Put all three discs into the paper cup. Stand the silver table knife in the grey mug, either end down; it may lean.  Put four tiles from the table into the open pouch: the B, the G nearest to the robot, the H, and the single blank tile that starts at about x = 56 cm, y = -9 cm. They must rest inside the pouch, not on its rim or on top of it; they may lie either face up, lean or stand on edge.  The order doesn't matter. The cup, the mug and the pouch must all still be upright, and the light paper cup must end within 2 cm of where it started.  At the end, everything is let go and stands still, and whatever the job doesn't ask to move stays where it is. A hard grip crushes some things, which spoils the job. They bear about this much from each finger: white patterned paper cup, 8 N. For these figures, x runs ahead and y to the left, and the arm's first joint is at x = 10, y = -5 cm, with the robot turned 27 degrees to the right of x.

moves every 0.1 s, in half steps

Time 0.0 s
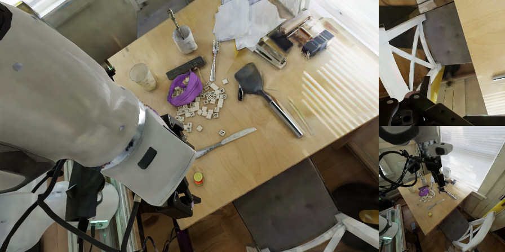C564 R472605265514599490485512598089e343537255

R490518509500498500460
R480536519500498502460
R460570539503496503460
R444596555502494501460
R428616567504492501465
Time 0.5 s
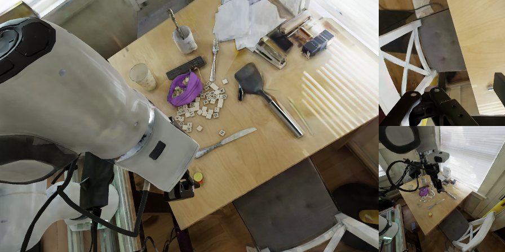C564 R468615269510599490482512598053e343537255

R416626575506492500474
R407630575506492500483
R405630573506494500492
R407630573506494500500
R409630572506494500500
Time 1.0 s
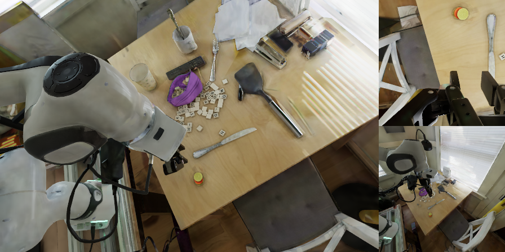C564 R453640284507599492475509596032e339538255

R411628572506494500500
R413628571506494500500
R415630573506494500500
R417632572507494502500
R419636574507494502500
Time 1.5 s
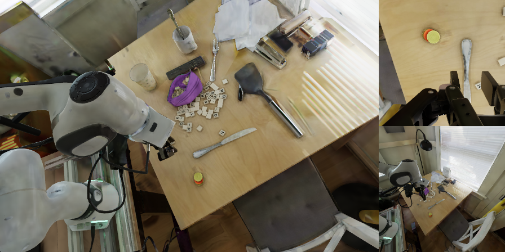C564 R437665297505600495468506595032e342537256

R419636574507494504500
R422638575505496505500
R422640577506496507500
R422640577506496507500
R423644579506494507500
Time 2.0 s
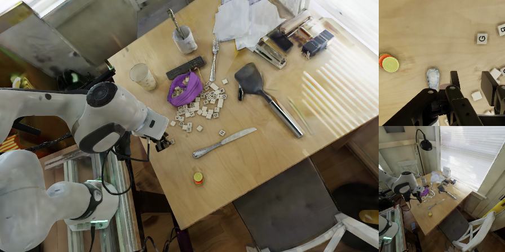C564 R423689310503600498463503593032e359537265

R436636565504496507500
R449630552504498507500
R470608536504500507500
R490588525503502505500
R504566517
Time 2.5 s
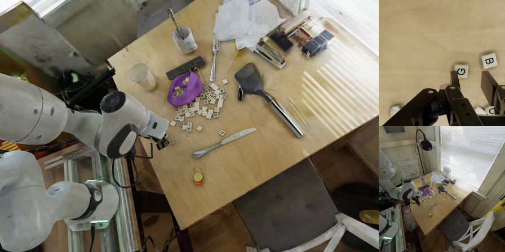C564 R413709317500600499460500592032e382544277

R510550514
R509534512
R509524510
R508514508
R508506508
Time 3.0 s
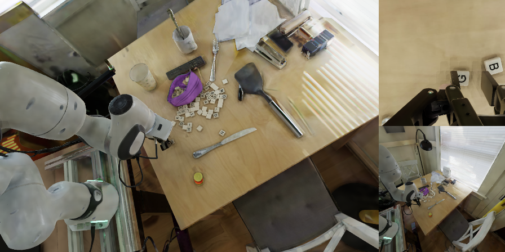C564 R414715317499600499460500592032e389548283

R508502506
R508500506
R507500504
R505500505
R505500505
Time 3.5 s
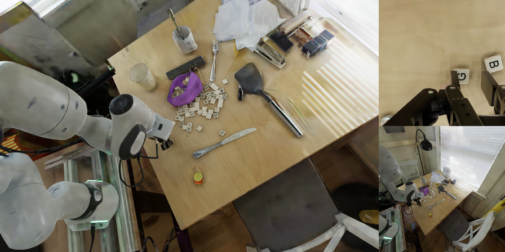C564 R414715318499600500461500592032e389548283

R503500503
hold
hold
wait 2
R501504496500502500500
R503506489
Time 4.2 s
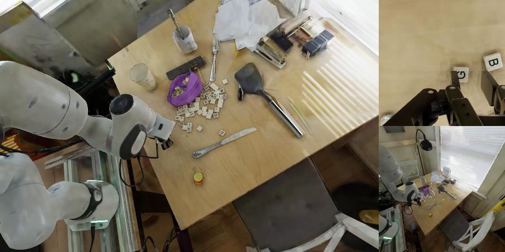C564 R415715318500600500461500592032e389549283

R503506489500504500500
R503510489
R502512491
R499512494
R500512498
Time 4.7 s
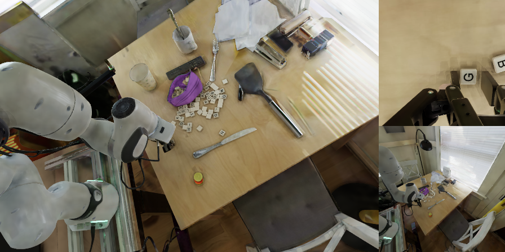C564 R416716316500600500463500593032e390550284

R498510500
R500508500
R500508500
R500508500
R500508500
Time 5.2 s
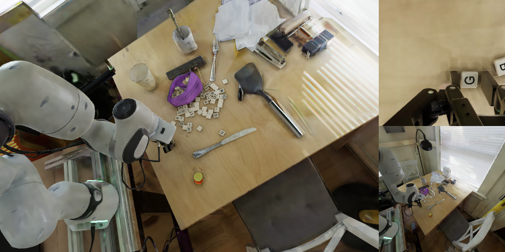C564 R415718316500600500463500593032e391551286

R500508500
R500508502
R500508502
R500506500
R500506500
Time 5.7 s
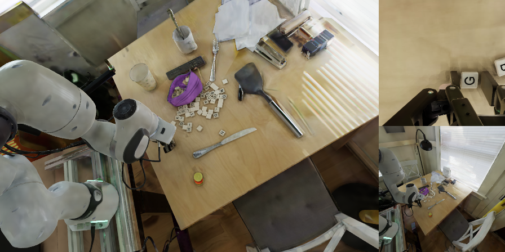C564 R416718316500600500463500593032e391551287

R500506500
R500506500
R500506500
R500506500
R500506500
R500506500
R500502500500502500468
R500498500500502500468
R500498498500502500471
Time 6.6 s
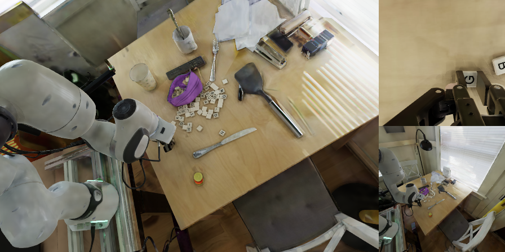C564 R416718317500600501463499593018e391551287

R499498494498500500481
R499480494498500500483
R499460494498500500483
R504426517498498500483
R509392535498496500490
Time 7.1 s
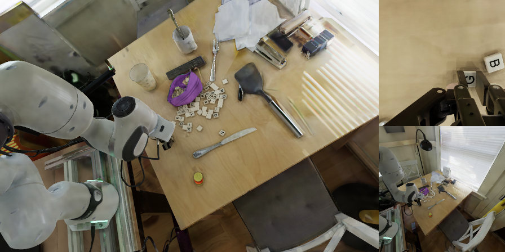C564 R415715320499600502464498593017e390550285

R523394577498490499490
R531408606495484497490
R530436629493480498490
R529460647494478501490
R527474658495480503490
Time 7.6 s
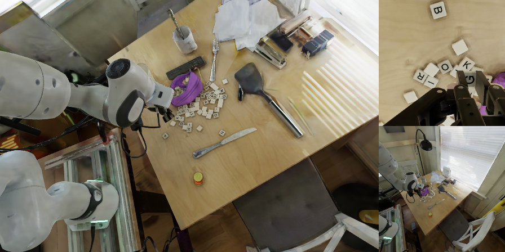C564 R421701342503600502455500589017e384546281

R527484664495480505490
R524494663496482507490
R525498659496484507490
R521518627495486505490
R516534597495488505490
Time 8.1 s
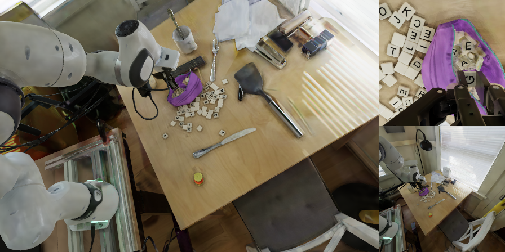C564 R426699371502600502446499584017e391553291

R510544557495492505490
R510548531495494503490
R507538511494496501490
R505526505
R503512503
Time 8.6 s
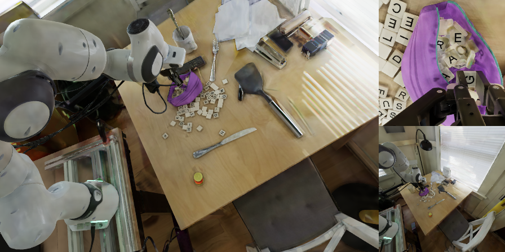C564 R427708376500600501443499582017e396560298

R501504504
hold
R500496502
R500494500
R500494500
R500494500
R500494500
R500494500
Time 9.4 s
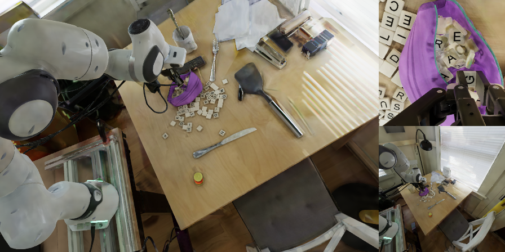C564 R427709377500600501443500582017e397561299

R500494498
R499496496
R499496496
R499496494
R499496496
R499496496
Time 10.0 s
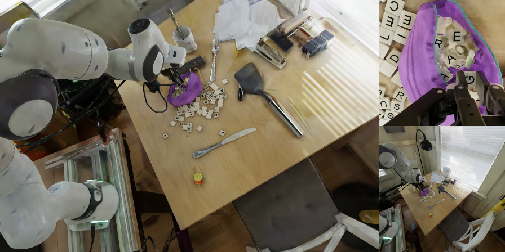C564 R427709377500600500443500582017e397561299

R500496498
R500496498
R500496498
R500496498
hold
hold
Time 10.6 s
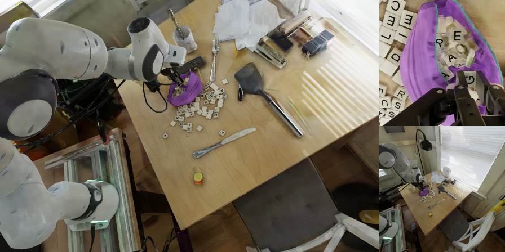C564 R427708377501600500443500582017e396561299

hold
hold
hold
R498500499500500502517
R498500499500500502517
R497482497500500502517
